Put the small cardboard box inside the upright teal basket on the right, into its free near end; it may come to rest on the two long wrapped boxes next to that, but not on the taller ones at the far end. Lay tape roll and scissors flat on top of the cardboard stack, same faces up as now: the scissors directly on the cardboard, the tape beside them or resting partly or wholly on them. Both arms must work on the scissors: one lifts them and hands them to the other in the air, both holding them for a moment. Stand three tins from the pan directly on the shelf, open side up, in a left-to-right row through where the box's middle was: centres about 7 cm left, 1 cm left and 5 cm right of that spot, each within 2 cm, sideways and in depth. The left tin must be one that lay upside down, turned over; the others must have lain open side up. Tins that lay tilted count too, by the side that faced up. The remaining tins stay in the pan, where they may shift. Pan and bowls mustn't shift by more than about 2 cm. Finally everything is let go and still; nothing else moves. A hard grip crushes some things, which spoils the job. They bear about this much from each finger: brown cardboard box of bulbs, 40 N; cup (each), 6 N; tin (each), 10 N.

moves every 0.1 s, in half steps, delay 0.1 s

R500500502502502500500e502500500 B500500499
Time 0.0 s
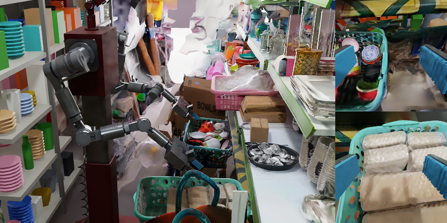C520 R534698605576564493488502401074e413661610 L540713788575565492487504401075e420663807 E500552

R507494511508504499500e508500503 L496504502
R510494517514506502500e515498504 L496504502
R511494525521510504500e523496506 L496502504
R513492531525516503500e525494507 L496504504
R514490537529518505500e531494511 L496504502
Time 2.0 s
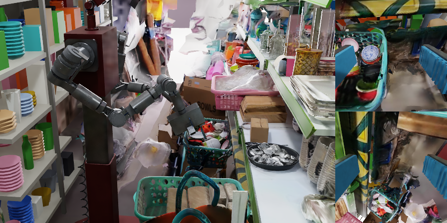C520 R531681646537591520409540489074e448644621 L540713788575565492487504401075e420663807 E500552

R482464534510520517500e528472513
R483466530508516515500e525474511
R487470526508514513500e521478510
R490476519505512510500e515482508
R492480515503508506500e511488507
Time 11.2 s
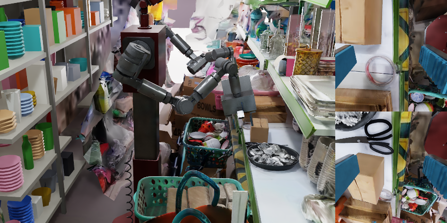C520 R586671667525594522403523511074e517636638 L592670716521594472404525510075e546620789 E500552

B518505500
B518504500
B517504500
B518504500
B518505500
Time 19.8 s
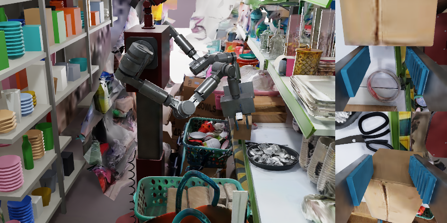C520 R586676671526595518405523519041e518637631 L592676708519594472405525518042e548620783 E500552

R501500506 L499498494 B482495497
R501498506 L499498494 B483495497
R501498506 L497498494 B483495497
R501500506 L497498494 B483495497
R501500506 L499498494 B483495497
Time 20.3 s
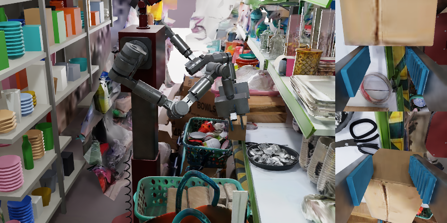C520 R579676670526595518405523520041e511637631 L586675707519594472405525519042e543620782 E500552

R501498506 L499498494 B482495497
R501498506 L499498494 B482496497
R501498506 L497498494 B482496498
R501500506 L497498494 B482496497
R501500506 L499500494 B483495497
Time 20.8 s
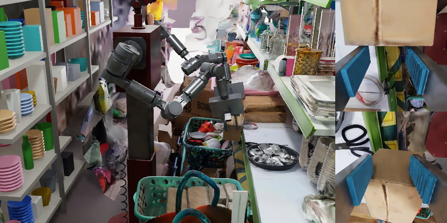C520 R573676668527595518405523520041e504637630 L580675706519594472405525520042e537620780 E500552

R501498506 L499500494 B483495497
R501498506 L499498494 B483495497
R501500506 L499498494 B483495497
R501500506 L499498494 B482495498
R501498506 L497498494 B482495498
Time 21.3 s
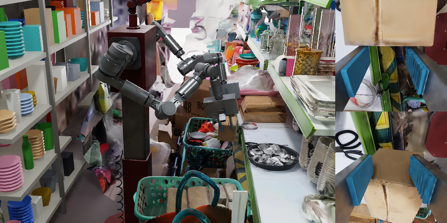C520 R567676667527595517405523521041e498637629 L574676704519594472405525520042e531620779 E500552

R499498506 L497498494 B482495497
R499500506 L499498494 B482495497
R501500506 L499498494 B483496497
R501498506 L497498492 B483496497
R501498506 L497498494 B483496497
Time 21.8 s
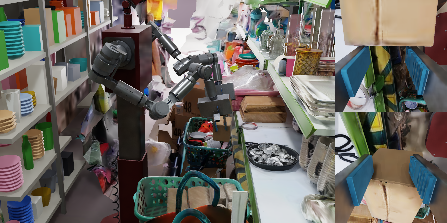C520 R560676666527595517405523522041e491637628 L568676703518594472405525521042e526620778 E500552

R501500506 L499498494 B483495497
R501500506 L499498494 B482495498
R501498506 L497498494 B482495498
R501498506 L497498494 B482495497
R501500506 L499498494 B484493497
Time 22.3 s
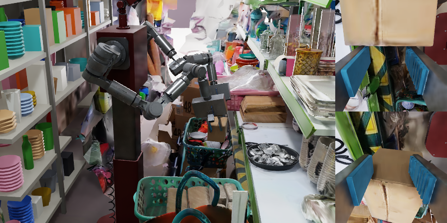C520 R554676665527595517405523522041e484637627 L562676702518594472405525521042e520620777 E500552

R501498506 L499498492 B485490497
R501498506 L499498494 B486488497
R501500506 L497498494 B487487497
R501500506 L497498494 B487487497
R501498506 L499498494 B487487497
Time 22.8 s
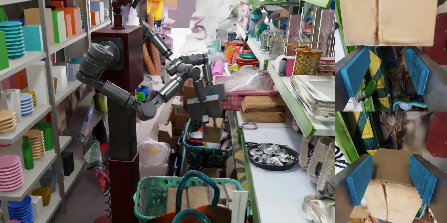C520 R548676662527595517405523523041e478637625 L556676699518594472406525522042e515620775 E500552

R501498506 L499498494 B487487498
R501500506 L499498494 B487487497
R501500506 L499498494 B487487497
R501498506 L497498494 B487487497
R501498506 L497498494 B487487497
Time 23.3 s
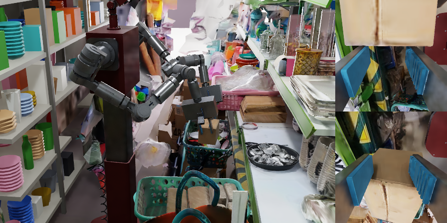C520 R543676658527595517406523524041e472637621 L551676694518594472406525523042e510620771 E500552

R501498506 L499498494 B487487497
R501500506 L499498494 B487487497
R501500506 L497498493 B487487497
R501498506 L499498494 B487487498
R501498506 L499498494 B487487498
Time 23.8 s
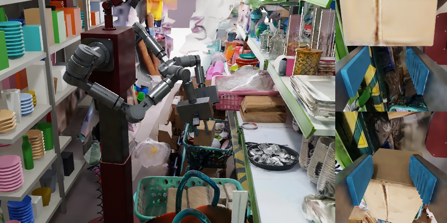C520 R537676653527595516406523524041e467637617 L546676690518594471406525523042e506620767 E500552

R501500506 L497498494 B487487498
R501500506 L497498494 B487487497
R501498506 L499498494 B487487497
R501498506 L499498494 B487487497
R499500506 L496498493 B487487497
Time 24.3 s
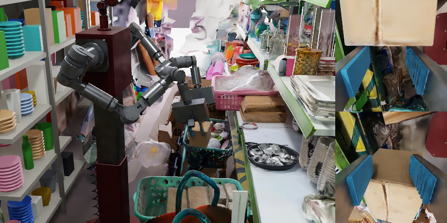C520 R532676649527595516406523525041e461637614 L540676686517594471406525524042e501620763 E500552

R499500506 L497498495 B487487497
R501498506 L499498494 B487487497
R501498506 L499498494 B487487497
R501498506 L497500495 B487487497
R501500506 L497498495 B487487498
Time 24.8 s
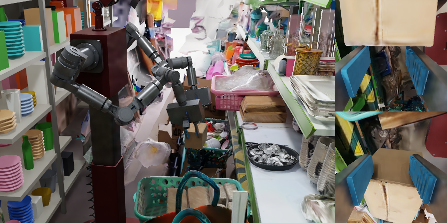C520 R526676645528595516406523526041e455637610 L535676682517594471406525525042e496620759 E500552

R501500506 L499498494 B487487498
R501498506 L499498494 B487487497
R501498506 L499498494 B487487497
R501498506 L499498494 B487487497
R501500506 L497498495 B487487497
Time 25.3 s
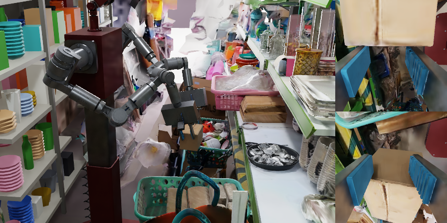C520 R521676641528595516406523526041e450637607 L530676678517594471406525525042e492620755 E500552

R501500506 L497498495 B487487497
R501498506 L499498494 B487487497
R501498506 L499498494 B487487497
R501500506 L497498495 B487487497
R501500506 L497498495 B487487498
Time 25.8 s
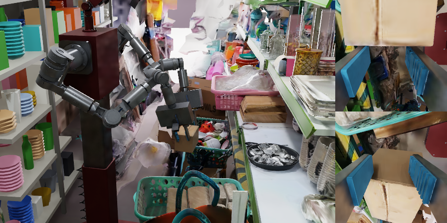C520 R515676637528595516406523527041e444637603 L525676674517594471407525526042e487620751 E500552

R501498506 L499498494 B487487498
R501498506 L499498494 B491485497
R501498506 L499498494 B494484497
R501500506 L499498494 B497482497
R501500506 L497500495 B499482497
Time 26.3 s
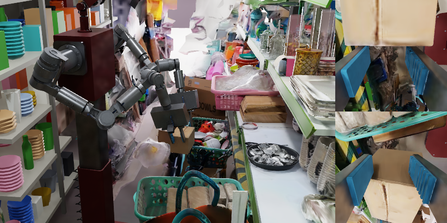C520 R510676632528595516407523527041e439637599 L520676669517594471407525527042e483620747 E500552

R501498506 L497498495 B499482497
R501498506 L499498494 B500482497
R501498506 L499498494 B500482497
R501500506 L497498495 B500482497
R501500506 L497498495 B499481497
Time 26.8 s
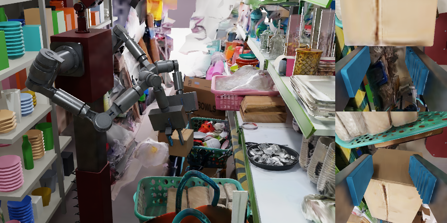C520 R509676626528595515407523528041e437637593 L519676662516594471407525527042e482620740 E500552

R501498506 L499498494 B499481497
R501498506 L499498494 B499481498
R501500506 L499498494 B499482498
R501500506 L499498494 B500482497
R501498506 L497498495 B500482497
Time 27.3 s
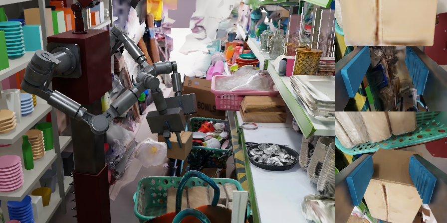C520 R507676619528595515407523529041e435637586 L517676655516594471407525528042e481620734 E500552

R501498506 L497498495 B500482497
R501498506 L499498494 B499481497
R501498506 L499498494 B499481497
R501500506 L499498494 B499481497
R499500506 L497498495 B500482497
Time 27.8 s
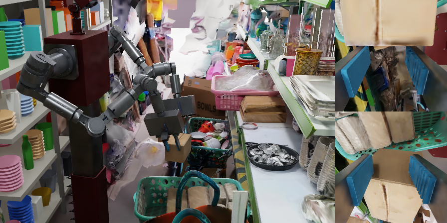C520 R505676612528595515407523529041e433636580 L515676648516594470407525529042e480620727 E500552

R500498506 L497498495 B500482497
R501498506 L499498494 B500482497
R501500506 L499498494 B499482498
R501500506 L499498494 B499481498
R501498506 L497498495 B499481497
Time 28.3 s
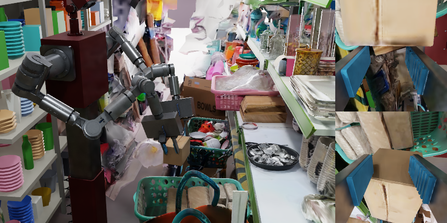C520 R503676605528595515407523530041e431637574 L514675642516594470408525529042e479620720 E500552

R501498506 L497500495 B499481497
R501500506 L498498492 B500482497
R502498506 L498498494 B500482497
R502498506 L497498495 B500482497
R502500506 L498498494 B499482497
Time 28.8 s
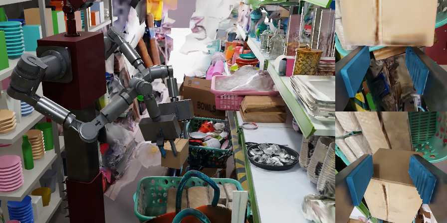C520 R501676599528595515408523531041e428637568 L512676635516594470408525530042e478620714 E500552

R502500506 L498498494 B499482497
R502498506 L498498494 B499482497
R502498506 L497498495 B500482497
R502498506 L497498495 B500481497
R502498506 L498498494 B500481498
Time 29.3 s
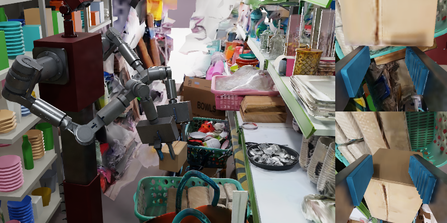C520 R499676592529595514408523531041e426637562 L510675628515594470408525531042e476620707 E500552

R502500506 L498498494 B499481498
R502500506 L498498494 B499481497
R502498506 L498498494 B499482497
R502498506 L498498494 B499482497
R502500506 L496498495 B500482497
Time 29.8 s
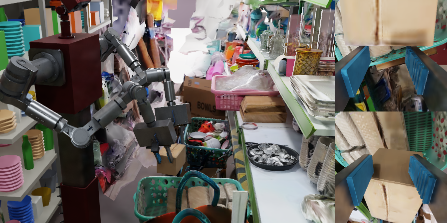C520 R497676585529595514408523532041e424637555 L509676621515594470408525531042e475620701 E500552

R502500506 L496498495 B500482497
R502498506 L496498495 B500482497
R502498506 L498498494 B499481498
R502500506 L498498494 B499486498
R502500506 L498498494 B499491499
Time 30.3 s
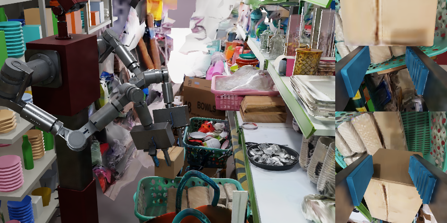C520 R495676579529595514408523533041e422637550 L507676615515594470408525532042e474620695 E500552

R502498506 L496498495
R502498506 L496498495
R502498506 L498498494
R502500506 L498498494
R497508505502496499500 L490508495498496501500
R495516505502494501500 L484516496498494501500
R493520506502492501500 L482520495498494501500
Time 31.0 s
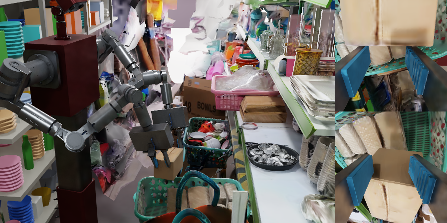C520 R494677577529595514408523531041e421637547 L506676613516594470408525530042e473621693 E500552

R494520508502492499500 L482520495498494501500
R495520505502492499500 L482520495499492502500
R495520505502492501500 L482518497499492502500
R493520506502492501500 L480518495498492501500
R493520506502492499500 L480518495498494501500
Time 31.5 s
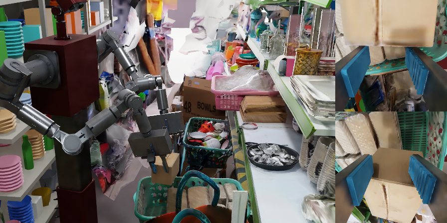C520 R493682577526595517405522524041e419639546 L501682614517594472406524523042e470626694 E500552

R493520506502494499500 L482518495498494501500
R493520506502492499500 L482518495498492501500
R493520506502492501500e494502487 L482520495499492502500
R493520506502492501500e496502487 L482518495499494502500
R495520505502492499500 L482518495498492501500e476524496
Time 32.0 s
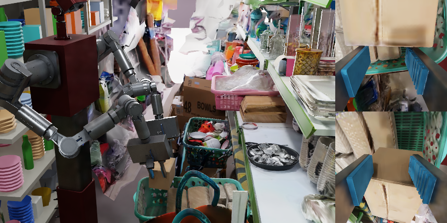C520 R491688577524595519404521518041e416641544 L497688614518595473404523517042e467630694 E500552

R495520505502492499500 L482518495498492501500e474526495
R493520506502492501500 L482518495496494501500
R493518506502492501500 L482518495498494501500
R493520506502492499500 L482520495498492501500
R493520506502492499500 L482518495498492501500
